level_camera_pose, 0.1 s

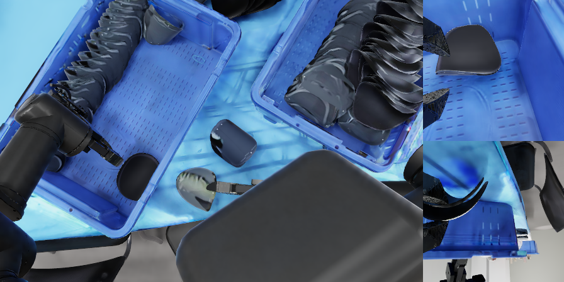R -1 903 20, -94 32 9, -31 -95 7, 22. L -266 902 103, 37 88 -31, -65 48 59, 49. Camera 996, 0 99 16, 100 0 0
R500726255406532509469405507022 L434726276537588469435548559049

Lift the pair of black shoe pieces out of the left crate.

R500726255406532509469405507050 L437731274535589470434546560050
